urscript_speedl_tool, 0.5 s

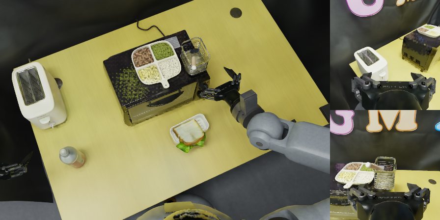R 155 953 444, -40 43 81, 89 0 45, 101. L -455 933 190, 22 57 79, 95 3 -29, 102. Camera 1249, 0 95 31, 100 0 0

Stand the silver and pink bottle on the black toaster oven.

speedl(in_tool([0.031, 0.122, -0.045, 0.39, -0.08, -0.20]), a=5) # right
rq_move(0) # right
speedl(in_tool([0.000, 0.000, 0.000, 0.00, 0.00, 0.00]), a=5) # left
rq_move(0) # left
